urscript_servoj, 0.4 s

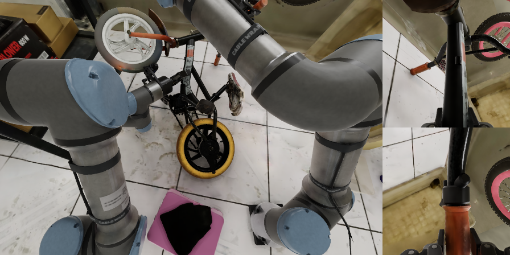R joints -58 -124 -51 -125 29 -22, 751 -288 403, 27 -87 -41, 85 1 53, 33. L joints -92 -129 -118 52 46 -46, 619 -12 198, 67 -72 -18, -31 -49 82, 32. Camera 76 -9 741, 44 -3 -90, -3 -100 2
servoj([-1.0037, -2.1728, -0.8818, -2.1733, 0.4992, -0.3821]) # right
rq_move(160) # right
servoj([-1.6011, -2.2450, -2.0679, 0.9132, 0.7958, -0.8060]) # left
rq_move(161) # left

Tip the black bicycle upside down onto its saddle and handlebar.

servoj([-1.0498, -2.0855, -1.0394, -1.9397, 0.5392, -0.5084]) # right
rq_move(254) # right
servoj([-1.6485, -2.1796, -2.0787, 0.8097, 0.8692, -0.7207]) # left
rq_move(255) # left
